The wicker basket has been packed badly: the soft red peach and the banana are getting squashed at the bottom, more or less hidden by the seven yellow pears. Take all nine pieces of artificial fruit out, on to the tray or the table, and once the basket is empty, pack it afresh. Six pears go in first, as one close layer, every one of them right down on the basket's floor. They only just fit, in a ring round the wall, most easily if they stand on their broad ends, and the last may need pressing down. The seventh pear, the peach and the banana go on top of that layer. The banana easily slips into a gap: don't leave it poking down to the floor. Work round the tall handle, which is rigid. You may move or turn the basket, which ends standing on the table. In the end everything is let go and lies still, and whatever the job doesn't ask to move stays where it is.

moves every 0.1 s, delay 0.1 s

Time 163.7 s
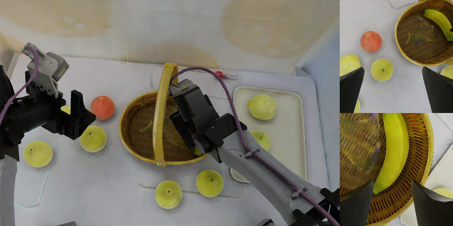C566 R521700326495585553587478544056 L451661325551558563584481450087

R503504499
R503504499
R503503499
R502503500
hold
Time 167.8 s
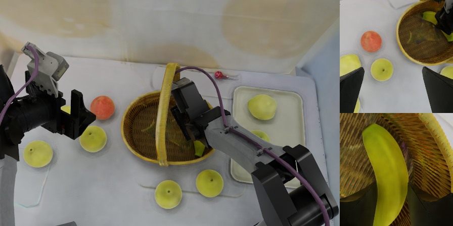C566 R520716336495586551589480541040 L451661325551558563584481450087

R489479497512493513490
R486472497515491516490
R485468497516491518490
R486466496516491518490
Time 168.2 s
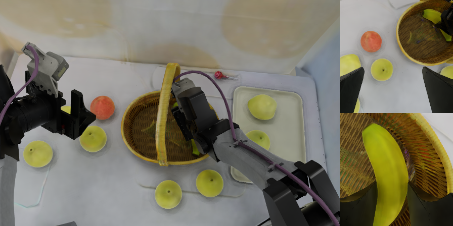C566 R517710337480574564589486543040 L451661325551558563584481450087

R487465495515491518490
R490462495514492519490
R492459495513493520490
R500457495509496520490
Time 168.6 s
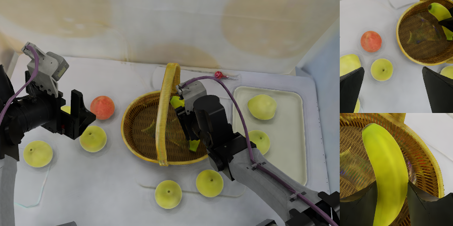C566 R515699337465557574589495546040 L451661325551558563584481450087

R507455495505499520490
R517461497499503516490
R524468497495504513490
R524468501495504511490
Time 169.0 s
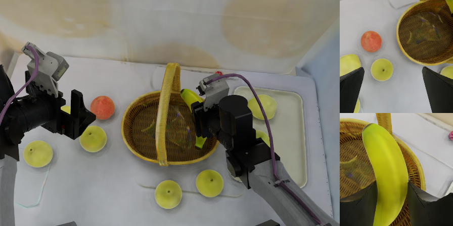C566 R525693335463556574592508539040 L451661325551558563584481450087

R525462507498503508490
R528463508499502505490
R532469508499502502490
R520473507
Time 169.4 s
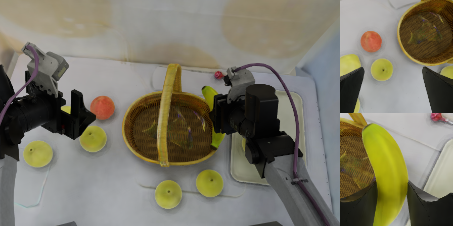C566 R536689335468562572594515529040 L451661325551558563584481450087

R520478507502498499490
R526484507500498497490
R535486508499499496490
R523484508502497497490
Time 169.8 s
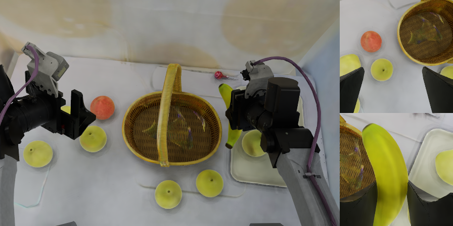C566 R549689336474568569596513524040 L451661325551558563584481450087

R523485508502497496490
R527487508500497494490
R537490509499499493490
R525488509501498494490
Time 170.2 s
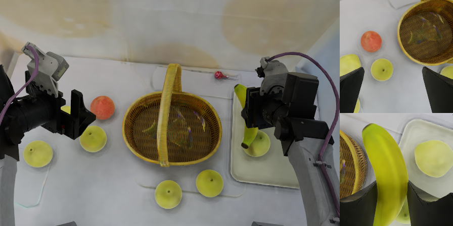C566 R558690336479573565597509521040 L451661325551558563584481450087

R526489508501497493490
R530492508500498492490
R540495509498500490490
R529493508500499492490
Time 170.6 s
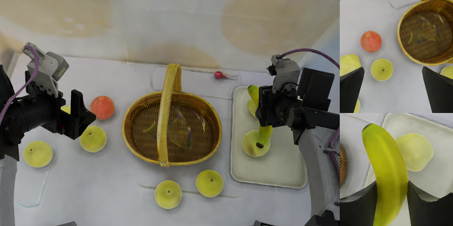C566 R568693336484578560598505519040 L451661325551558563584481450087

R530496507499500491490
R534499506498501490490
R541503506496503488490
R531499505498502490490
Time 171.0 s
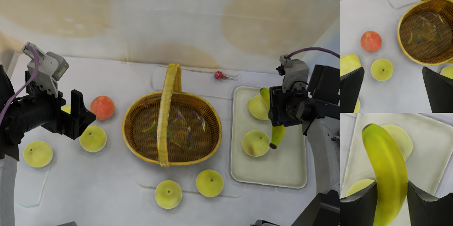C566 R578697337492583555599498517040 L451661325551558563584481450087

R528503505498502490490
R530509505498502489490
R533515506497503489490
R527518503497503491490
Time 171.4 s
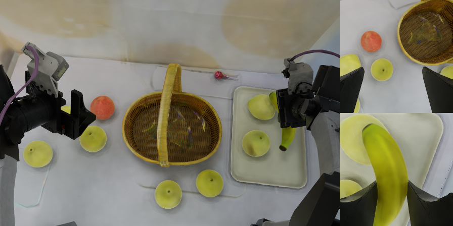C566 R587703337503586551598488513040 L451661325551558563584481450087

R519519501497502493490
R511521498496501495490
R505519494496500497490
R501520491496499499490
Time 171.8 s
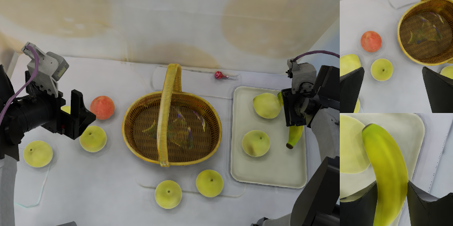C566 R592707339510585551598482511040 L451661325551558563584481450087

R499520492496499500490
R500515497
R501509499
R500508498
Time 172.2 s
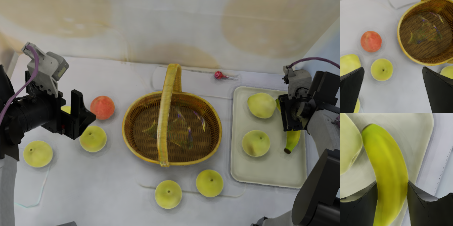C566 R592713337510587548598483512040 L451661325551558563584481450087

R500509498
R500509498
R500509498
R500505499
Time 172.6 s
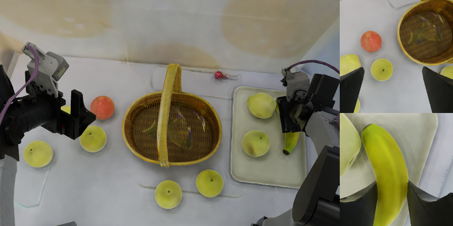C566 R592716337510587548598483512040 L451661325551558563584481450087

R500502499
hold
hold
R500500499500499500520
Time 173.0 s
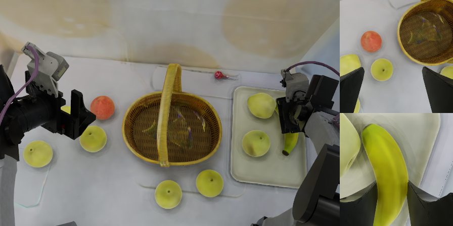C566 R592716337509587548598483512040 L451661325551558563584481450087

R500500499500499500520
R500500499500500500514
hold
hold
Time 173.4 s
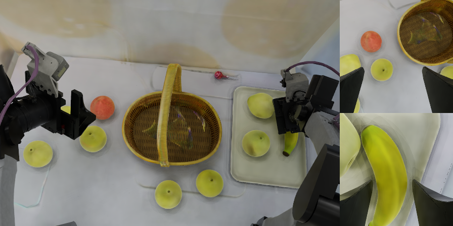C566 R592716337510587548598483512059 L451661325551558563584481450087

hold
R497490494500499500500
R494480489499498499500
R490468489497495497500
R488458495497492494500
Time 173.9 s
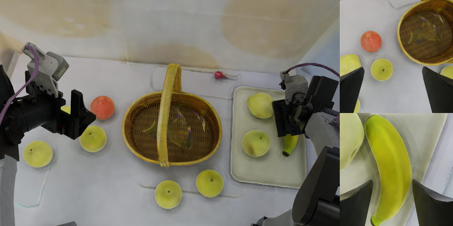C566 R590715332508590542598485514059 L451661325551558563584481450087

R486456508496488490500
R484455520496484487500
R483459524495482486512
R484466524493482485512
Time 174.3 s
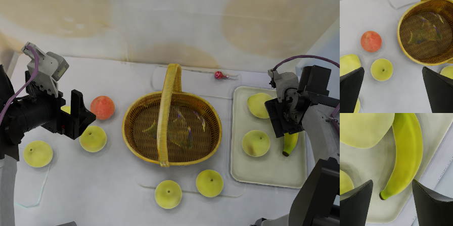C566 R582704332511594531592479532067 L451661325551558563584481450087

R484474524491483485516
R483478523489483486509
R482477524490484486513
R481476526491484485508
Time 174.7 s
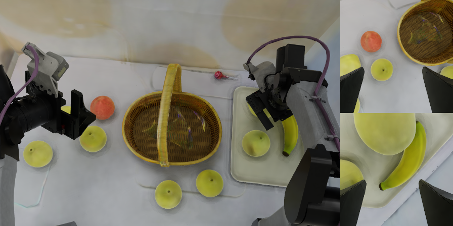C566 R576700336517597519583476550082 L451661325551558563584481450087

R479476526491484485505
R478476526490483485500
R478477525491484486500
R479479524493485487500
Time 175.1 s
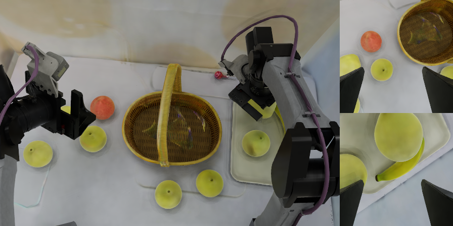C566 R569695341527596507569475568086 L451661325551558563584481450087

R486483518497490490500
R489485516498492492500
R489486514497492492500
R491493514498492493500
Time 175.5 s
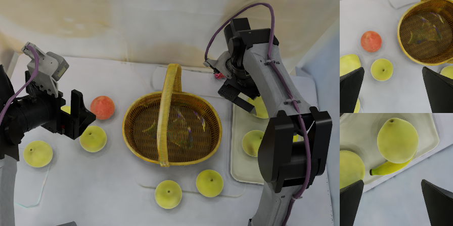C566 R565692345535594503560475576086 L451661325551558563584481450087

R494500513500493495500
R498499509500496497500
R499499507501497498500
R499501507501498498500
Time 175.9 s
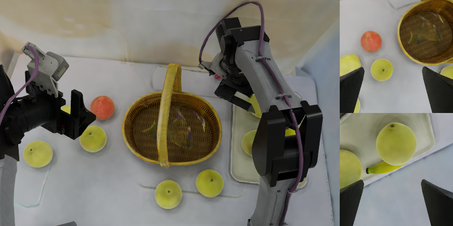C566 R564694347538592502556475579086 L451661325551558563584481450087

R501502506502498499500
R502505505
R502506502
R501503499
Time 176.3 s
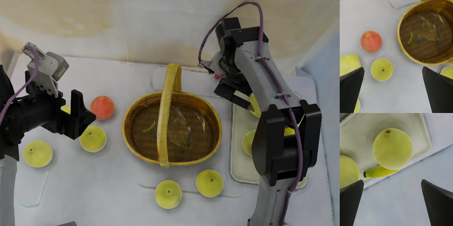C566 R564696348538592505555473579086 L451661325551558563584481450087

hold
hold
hold
R505508500
R508516501
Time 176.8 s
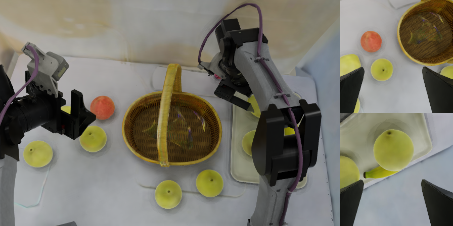C566 R564697349538592506554473579086 L451661325551558563584481450087

R512523500
R514523499
R512518498
R510516498
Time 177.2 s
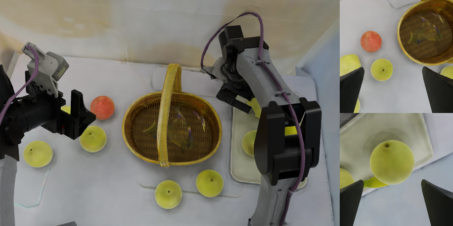C566 R568704349538592506554472579086 L451661325551558563584481450087

R508515500
R508515500
R507514499
R506511499
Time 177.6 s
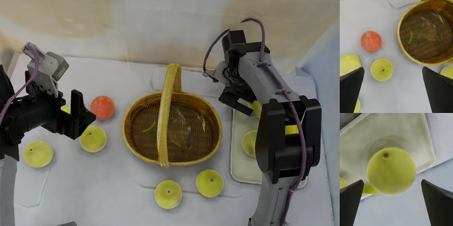C566 R570709349538592506554472580086 L451661325551558563584481450087

R505509499
R505509499
R506510499
R506510499
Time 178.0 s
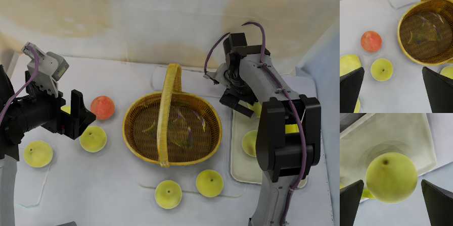C566 R570711349538592506554472580086 L451661325551558563584481450087

R505507499
R503504499
R502503499499500499491
R502503499499500499491
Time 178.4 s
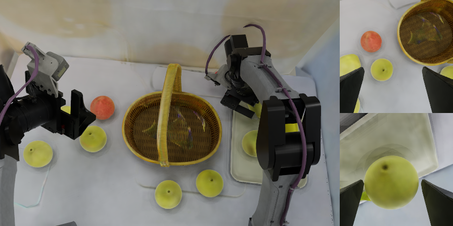C566 R571712349538592506554473580083 L451661325551558563584481450087

R502503499499500499495
R501502499
R501502499
R501502499
R501502499499500500477
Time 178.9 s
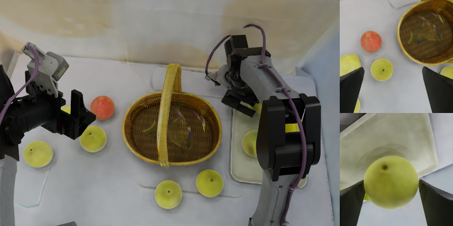C566 R571712349539592506554472580075 L451661325551558563584481450087

R501502500499500500477
R501502500499500500484
R501502500499500500485
R501502500499500500485
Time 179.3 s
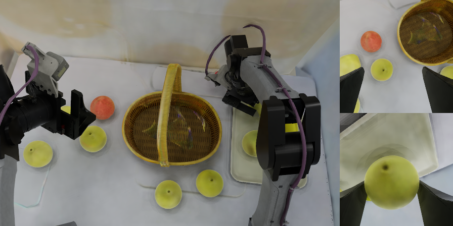C566 R572712349539592505553473580070 L451661325551558563584481450087

R501502500499500500485
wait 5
R498488500501501501490
R495475499502502502490
R485461500508504507490
R475451503516507511490
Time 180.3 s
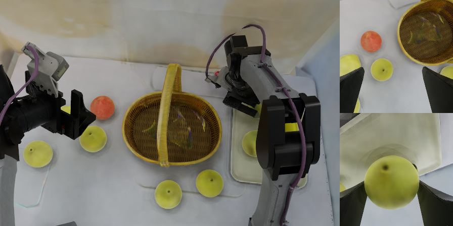C566 R572710347539592501554477581070 L451661325551558563584481450087

R465446503523510515490
R459444503528511518490
R453451500527511519490
R452463494525511520490
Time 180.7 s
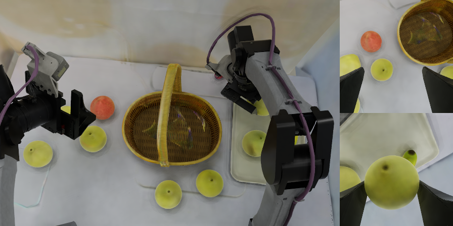C566 R563695347526595520566468568070 L451661325551558563584481450087

R453473490522511520490
R454476488520511521490
R454476488521511521490
R454475488522511521490
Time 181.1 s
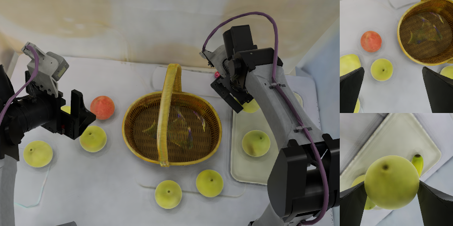C566 R553691346516592535577466555070 L451661325551558563584481450087

R455477488521511521490
R456479488521511521490
R458482488520511521490
R459485487520511521490
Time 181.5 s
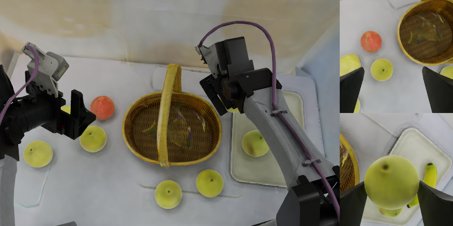C566 R540687344503583556588471538070 L451661325551558563584481450087

R461488487520512521490
R462491487519512521490
R466494488519513520490
R468496489520513519490
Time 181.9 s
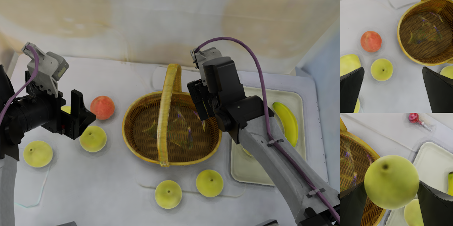C566 R529687342495571570595481526070 L451661325551558563584481450087

R470499489519514519490
R473500490519514519490
R477502491517514517490
R482503491515513515490
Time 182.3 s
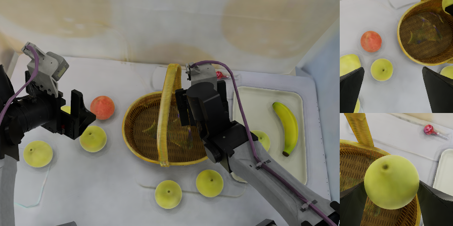C566 R519690341492555583599493514070 L451661325551558563584481450087

R489499493511510511490
R494501495508508509490
R495503496507506507490
R494506495505504506490
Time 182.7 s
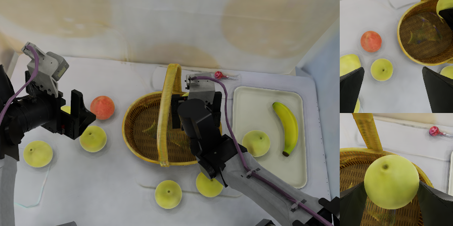C566 R516692341495545589600501505070 L451661325551558563584481450087

R495507495503503504490
R496505496503502504490
R496504496503501504490
R496504496502500503490
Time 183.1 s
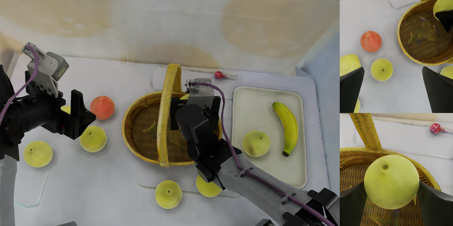C566 R516696341496544590600502503070 L451661325551558563584481450087

R496504496502500503490
R496500496502500503490
R497498496502500503490
R496495496502500503490
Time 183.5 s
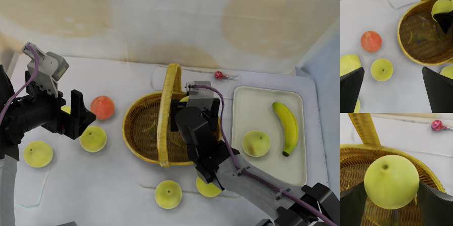C566 R516698341497544590600502503070 L451661325551558563584481450087

R496495496502500503490
R496495496502500503490
R496495496502500503490
R496495496502500503490
R496495496502500503490
R496494497502500503490
R498493498502500503490
R499493499502500502490
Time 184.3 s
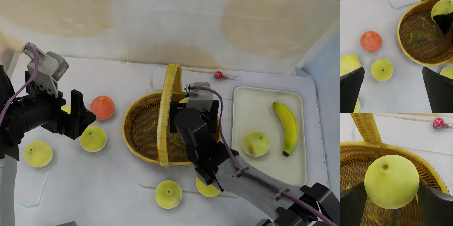C566 R515699340496544590600503503070 L451661325551558563584481450087

R499493499502500502490
R499493500
R499493500
R499493500
R499492500
R498492500
R499494500
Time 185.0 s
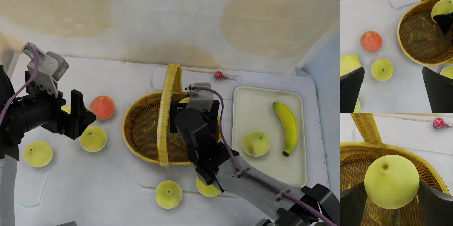C566 R515698340496544590600503503070 L451661325551558563584481450087

R499495500
R499495500
R499495500
R499495500
R499495500
R499496500
R499498500
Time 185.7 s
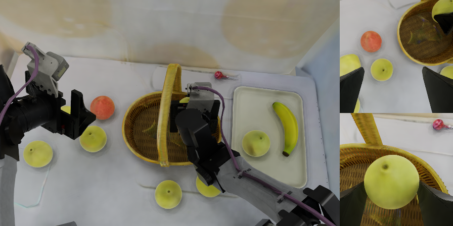C566 R515697340496543590600504503070 L451661325551558563584481450087

hold
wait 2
R500507501
R500515503
R502523503
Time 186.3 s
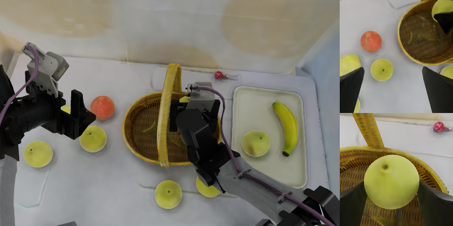C566 R514697341494539592600507503070 L451661325551558563584481450087

R504529501497500497490
R505525500496500497490
R504520502497500497490
R504518503498500498490
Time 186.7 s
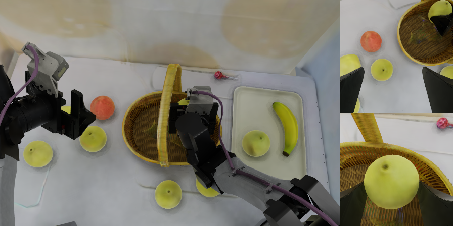C566 R514702342494540592600507503070 L451661325551558563584481450087

R505519502497500497490
R506517501496500497490
R506516502497499497490
R506515504498499498490
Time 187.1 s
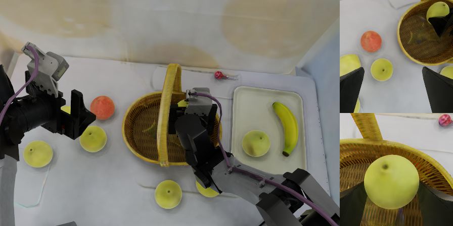C566 R514704342495539592600507503070 L451661325551558563584481450087

R507519504497499497490
R506517502496499497490
R505514501496499496490
R504511501497499497490
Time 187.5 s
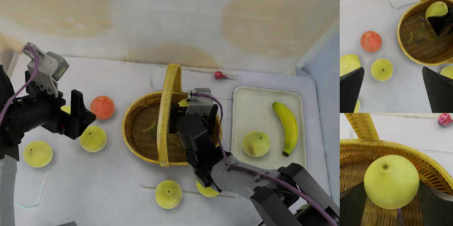C566 R515706343495540592600507502070 L451661325551558563584481450087

R504511501497499497490
R504510501497499497490
R504510501497499497490
R504509501497499497490
R504509501497499497490
R504509501497499497490
R504509501497499497490
R504509501497499497490
R503508501497499497490
R503506501
R502502501
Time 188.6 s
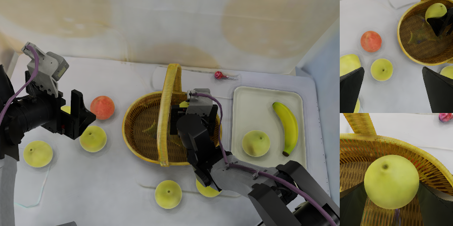C566 R516708342495542590600505503070 L451661325551558563584481450087

hold
hold
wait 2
R500500501500500500514 L510499495499499502500
R500500501500500500510 L520498489499497504500
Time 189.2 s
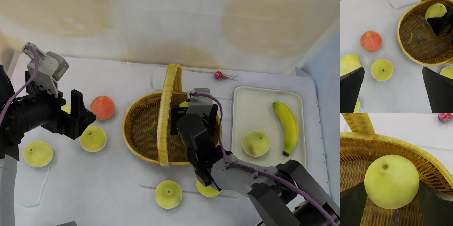C566 R516708342495542590600504503076 L454661324552559562584481448087

R500494496500499500507 L528497482497494506500
R500489491 L528498478496489507500
R499483489500498501500 L523503479494486507500
R498471494499497503500 L518510477492481506500
